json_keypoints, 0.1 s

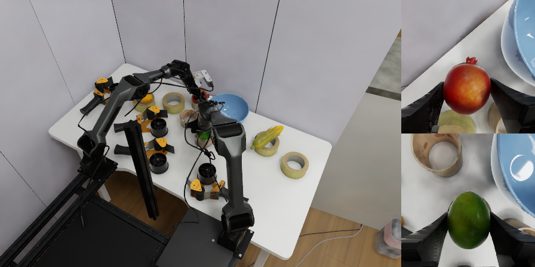R 357 6 69, 23 16 -96, 57 -82 -1, 66. L 551 133 68, 32 -25 -91, -61 -79 1, 76. Camera -435 -399 1144, 56 30 -77, 48 -88 1
{"right": {"points": [329.5, -13.2, 184.0, 332.7, 41.9, 69.1, 381.3, -29.0, 68.6]}, "left": {"points": [512.5, 163.2, 177.2, 522.1, 94.7, 68.1, 580.1, 170.8, 67.4]}}

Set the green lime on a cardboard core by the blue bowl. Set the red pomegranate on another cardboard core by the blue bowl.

{"right": {"points": [329.6, -13.2, 183.9, 338.5, 33.5, 68.9, 375.7, -20.6, 68.6]}, "left": {"points": [512.6, 163.4, 177.2, 527.9, 102.6, 67.9, 574.5, 163.7, 67.5]}}
